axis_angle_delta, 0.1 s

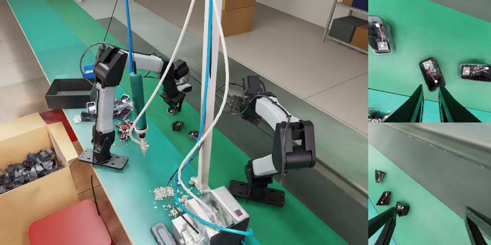R 261 -203 183, 66 24 -71, -4 -93 -36, 90. L 324 93 106, 19 -17 -97, -43 -90 7, 23. Camera -738 -247 882, 76 22 -61, 28 -96 0

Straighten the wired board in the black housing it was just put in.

right position: 0.0 0.0 0.0; rotation: -0.52 0.73 -0.44 0.1; gripper: 9.0
left position: 0.9 -0.1 -2.7; rotation: 0.21 0.50 0.84 9.7; gripper: 2.2
